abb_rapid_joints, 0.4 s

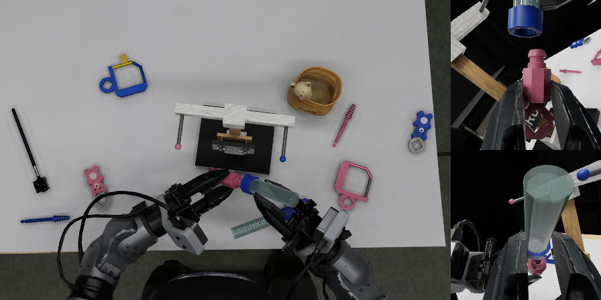R joints 2 -41 48 -4 47 -52 23, 203 -57 194, 64 70 30, 77 -59 -26, 20. L joints -2 24 -15 8 26 -51 -15, 227 -2 142, 48 -87 9, -59 -40 -70, 22. Camera 109 0 1028, 18 0 -98, -1 -100 0
T_ROB_R: MoveAbsJ [2.4,-40.9,48.3,-3.5,47.4,-51.7,23.3], vmax, fine, tool0;
T_ROB_R: g_MoveTo 20.5;
T_ROB_L: MoveAbsJ [-2.3,23.9,-15.4,8.2,25.9,-50.9,-14.9], vmax, fine, tool0;
T_ROB_L: g_MoveTo 21.7;

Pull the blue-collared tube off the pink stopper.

T_ROB_R: MoveAbsJ [3.7,-42.7,48.1,-4.6,48.5,-51.7,23.4], vmax, fine, tool0;
T_ROB_R: g_MoveTo 0.0;
T_ROB_L: MoveAbsJ [-3.4,24.1,-15.0,11.3,25.8,-53.7,-13.4], vmax, fine, tool0;
T_ROB_L: g_MoveTo 0.0;
